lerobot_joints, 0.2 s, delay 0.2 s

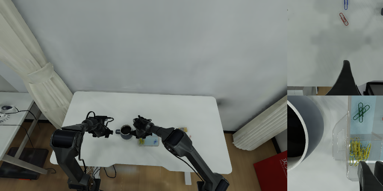R joints 49 146 -104 -1 52 49, 306 52 76, 0 0 -100, 2 -100 0, 15. L joints -3 103 -45 4 30 -8, 285 290 142, 6 0 -100, -1 -100 0, 50. Camera -84 10 1135, 57 3 -82, 4 -100 -1
{"right_j1.pos": 48.7, "right_j2.pos": 146.1, "right_j3.pos": -103.8, "right_j4.pos": -1.4, "right_j5.pos": 52.4, "right_j6.pos": 49.5, "right_grip.pos": 15, "left_j1.pos": -3.2, "left_j2.pos": 103.2, "left_j3.pos": -44.5, "left_j4.pos": 4.4, "left_j5.pos": 30.3, "left_j6.pos": -7.8, "left_grip.pos": 50}

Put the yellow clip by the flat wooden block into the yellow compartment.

{"right_j1.pos": 35.3, "right_j2.pos": 134.9, "right_j3.pos": -81.7, "right_j4.pos": -2.1, "right_j5.pos": 42.6, "right_j6.pos": 35.6, "right_grip.pos": 15, "left_j1.pos": -3.2, "left_j2.pos": 103.2, "left_j3.pos": -44.5, "left_j4.pos": 4.3, "left_j5.pos": 30.3, "left_j6.pos": -7.8, "left_grip.pos": 51}
